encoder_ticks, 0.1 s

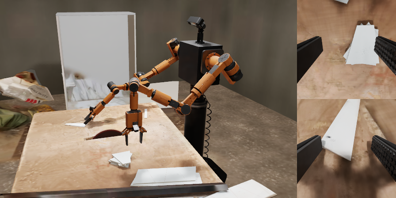R joints 151 -89 -122 -38 5 53 35, 794 -232 23, 73 -9 -68, -16 -99 -4, 70. L joints -138 -85 110 -72 -21 116 -109, 604 397 135, 2 -1 -100, 100 0 2, 71. Camera 980 1681 882, -32 -88 -34, -94 34 0
3765,1038,664,1610,2103,2650,2451,70,474,1081,3295,1224,1814,3366,806,71

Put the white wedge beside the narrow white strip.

3797,1003,630,1688,2026,2585,2533,73,474,1081,3295,1224,1814,3366,806,73
